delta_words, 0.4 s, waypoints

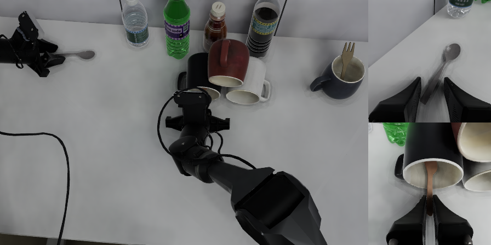R 41 926 433, 15 63 76, 99 -13 -9, 9. L -328 932 593, 59 71 38, 55 0 -84, 35. Camera 948, 0 92 40, 100 0 0

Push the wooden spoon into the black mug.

R right 2 down 2 near 1 tipnear 1 close 9 L down 1 tipaway 0 close 3
